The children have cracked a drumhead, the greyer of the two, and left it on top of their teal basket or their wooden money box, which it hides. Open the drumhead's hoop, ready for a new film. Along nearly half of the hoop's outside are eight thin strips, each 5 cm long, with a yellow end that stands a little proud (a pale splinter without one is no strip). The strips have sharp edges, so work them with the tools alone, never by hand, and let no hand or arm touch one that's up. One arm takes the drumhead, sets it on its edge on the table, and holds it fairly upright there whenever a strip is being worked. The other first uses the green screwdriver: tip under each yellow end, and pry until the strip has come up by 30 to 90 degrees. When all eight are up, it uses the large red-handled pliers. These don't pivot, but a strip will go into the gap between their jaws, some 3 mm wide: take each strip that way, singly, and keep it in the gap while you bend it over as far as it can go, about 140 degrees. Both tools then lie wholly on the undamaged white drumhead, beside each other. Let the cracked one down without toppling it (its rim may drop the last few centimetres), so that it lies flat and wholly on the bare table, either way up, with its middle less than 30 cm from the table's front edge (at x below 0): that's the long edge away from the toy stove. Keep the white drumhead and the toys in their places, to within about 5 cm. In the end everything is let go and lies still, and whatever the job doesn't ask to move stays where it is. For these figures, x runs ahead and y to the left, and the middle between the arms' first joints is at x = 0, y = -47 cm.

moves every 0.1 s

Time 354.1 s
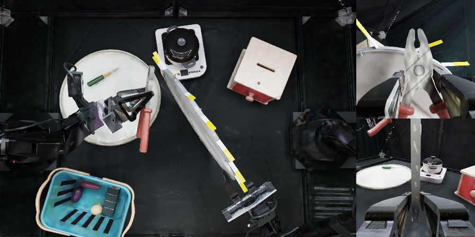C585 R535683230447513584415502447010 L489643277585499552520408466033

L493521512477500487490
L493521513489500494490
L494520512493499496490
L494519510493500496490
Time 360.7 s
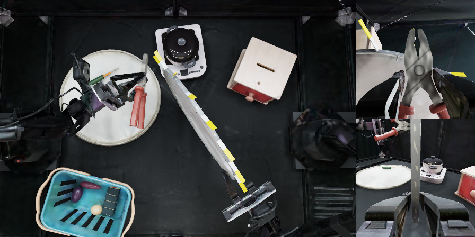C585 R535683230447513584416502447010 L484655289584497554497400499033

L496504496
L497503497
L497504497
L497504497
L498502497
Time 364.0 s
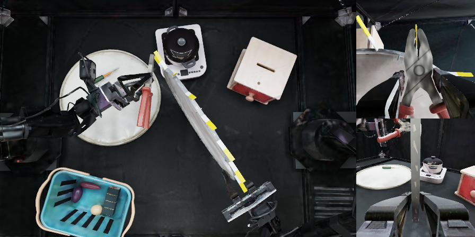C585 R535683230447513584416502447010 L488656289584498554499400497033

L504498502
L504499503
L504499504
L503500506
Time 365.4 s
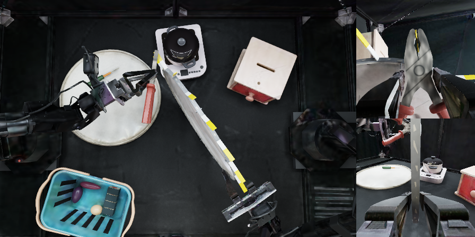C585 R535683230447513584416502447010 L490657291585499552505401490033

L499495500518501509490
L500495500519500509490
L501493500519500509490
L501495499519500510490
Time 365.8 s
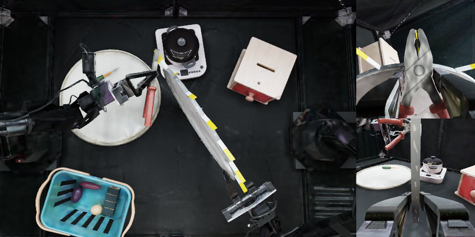C585 R535683230447513584415502447010 L491656292586499551519408465033

L500494498519500510490
L501494497519500509490
L501494498518500509490
L501494497518501509490
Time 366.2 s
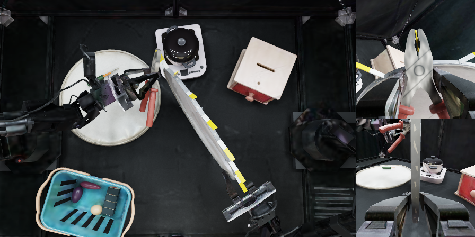C585 R535683230447513584415502447010 L491656292586499551531422446033

L500494497519500509490
L500495497519501509490
L501494496518501509490
L501494496519501509490
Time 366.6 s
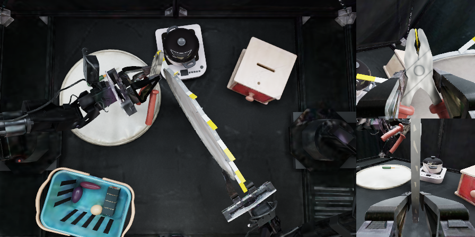C585 R535683230447513584415502447010 L491656291587499550540442429033

L501494495519501510490
L501494495519500509490
L502493495518500509490
L501494495518500509490
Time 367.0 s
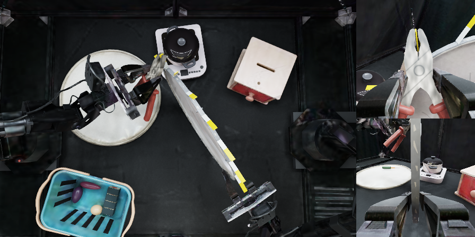C585 R535683230447513584415502447010 L491655291586500550547466419033

L502494494518501509490
L502495493518502508490
L502495493517502508490
L502495494511501505490
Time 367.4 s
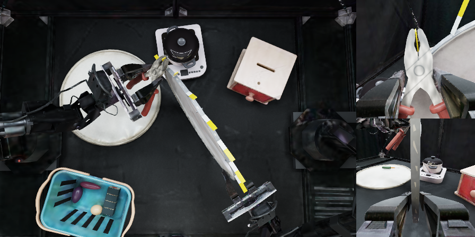C585 R535683230447513584415502447010 L492655291587500550550488414033

L501496494505501502490
L499497494501502499490
L496498495497502497490
L494500493497502497490
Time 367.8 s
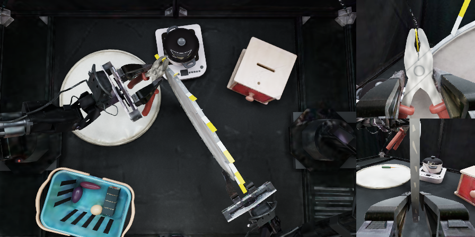C585 R535683230447513584416503446010 L492654291587500550549487414032

L491502493
L487504491
L485504488
L483504487
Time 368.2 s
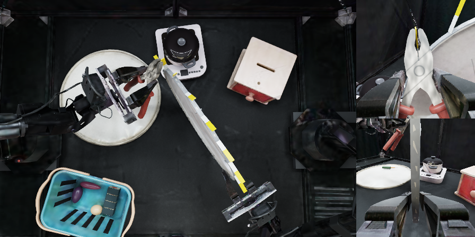C585 R535683230447513584416502446010 L488655289587499549549485414032

L481504486
L486503489482501491490
L492503494465501482490
L495503497455501477490
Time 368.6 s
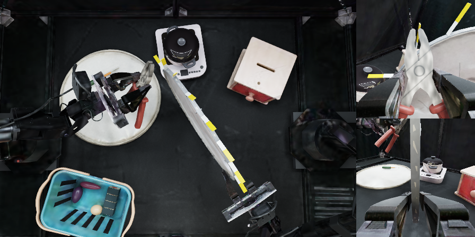C585 R535683230447513584416502446010 L485655286587499549543454422032

L496503497454501476490
L496503498454501476490
L497503498454501477490
L497503497454501477490
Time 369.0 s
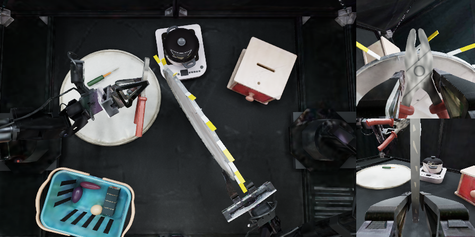C585 R535683230447513584416502447010 L485655286587499550519408466032

L497504498454501477490
L496515503465500481490
L496524507477499487490
L496525507488499494490
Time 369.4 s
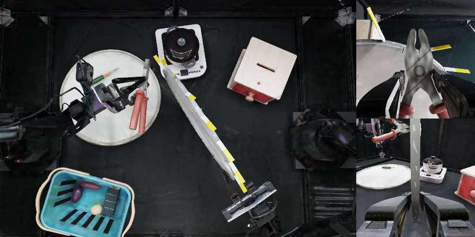C585 R535683230447513584416502447010 L485659287586498551494400506032

L495523507491499496490
L495522506492500497490
L495521506492500497490
L495518505493499497490
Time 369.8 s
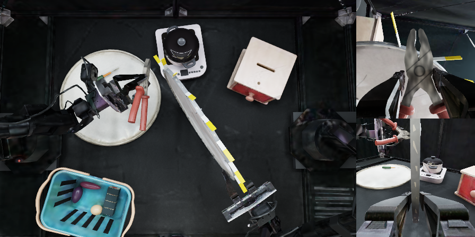C585 R535683230447513584416502447010 L485664289586498551489402515032

L495516504495499498490
L495514503495499499490
L495513503495500499490
L495514503495499499490
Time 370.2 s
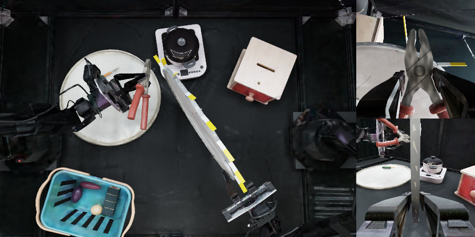C585 R535683230447513584416502447010 L485667290585498552484404522032

L495513503496499499490
L495511502497499499490
L495508501
L494506500
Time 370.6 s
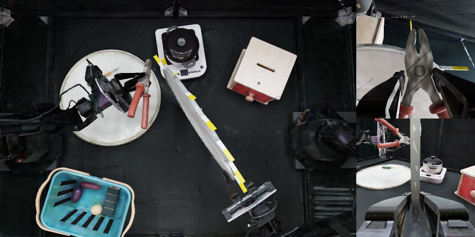C585 R535683230447513584416502447010 L484669291585497552481405525032

L495505500
L494506500
L495505500
L496504500
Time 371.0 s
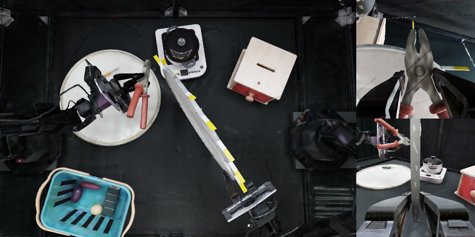C585 R535683230447513584416502447010 L484670291585498553482405525032

L497502500
L498502500
hold
hold
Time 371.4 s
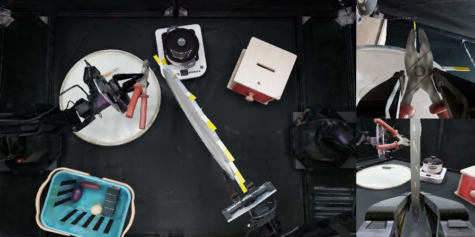C585 R535683230447513584416502447010 L483671291585498553482405525032

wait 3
L503500502
L506500503499500500490
L506500503
L508498504
L509498505499500499490
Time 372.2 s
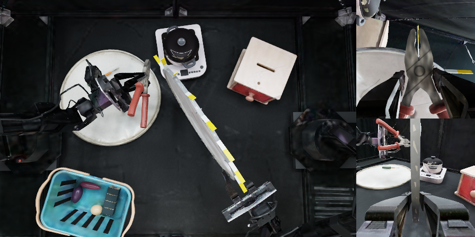C585 R535683230447513584416502447010 L484672292585500553483405526032

L508496504
L505497502
L505496501
L504496501
L504496500
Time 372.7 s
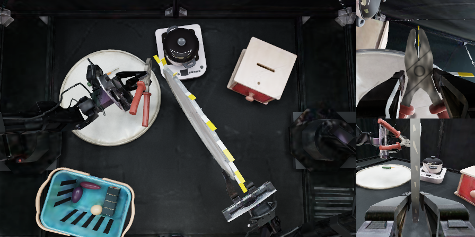C585 R535683230447513584416502447010 L485672293585500553483405527032

L504496501
L503497501
L502498500
hold
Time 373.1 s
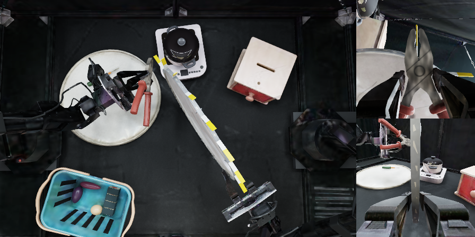C585 R535683230447513584416502447010 L486671293585499553482405527032

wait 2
L502500501
L502501502
L503501502
L504500502
L504501503
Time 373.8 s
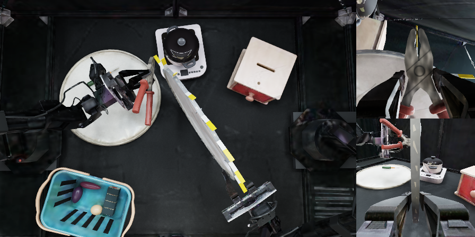C585 R535683230447513584416502447010 L487671293585499553482405527032

L504500504
L504501505
L504501505
L503501504
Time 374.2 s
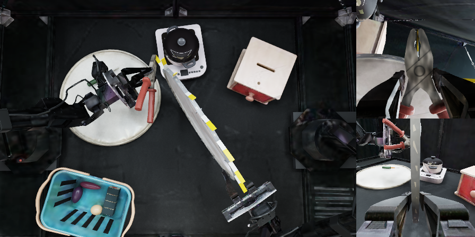C585 R535683230447513584416502447010 L488671295585499553482405527032

L501500502
hold
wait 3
L500499500508499503490
L500498500515499506490
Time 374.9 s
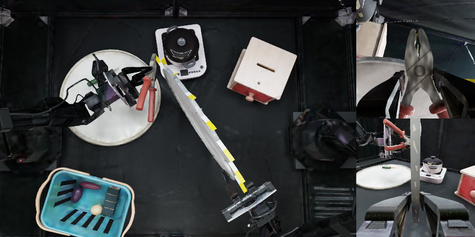C585 R535683230447513584416502447010 L488671296585499553484404522032

L501497500518499508490
L501497499519500509490
L501497499519500510490
L501496500519500510490
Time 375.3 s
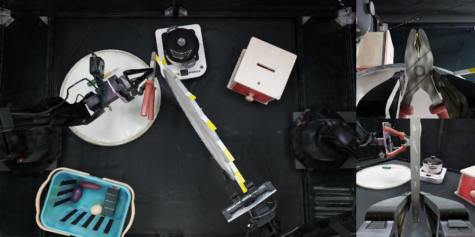C585 R535683230447513584416502447010 L488671296585498553497400500032

L501495500519500510490
L501494499519500510490
L501493499520500510490
L501493498520500510490
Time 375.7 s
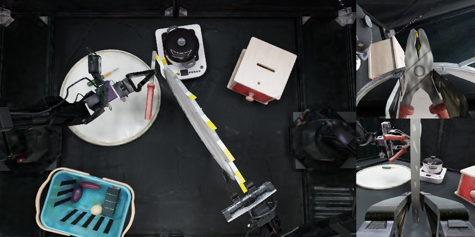C585 R535683230447513584416502447010 L489671296585498553512404477032

L501493498519500509490
L501493498519500509490
L501493498519500510490
L502493496519500510490
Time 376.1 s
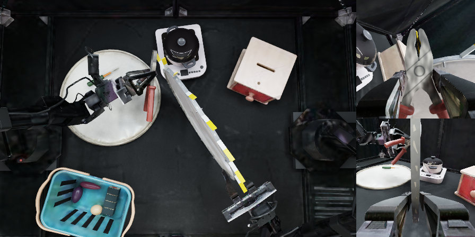C585 R535683230447513584415502447010 L489671296585498552525414455032

L502493497520500510490
L502493497519500509490
L502493496519501509490
L502493496519500509490
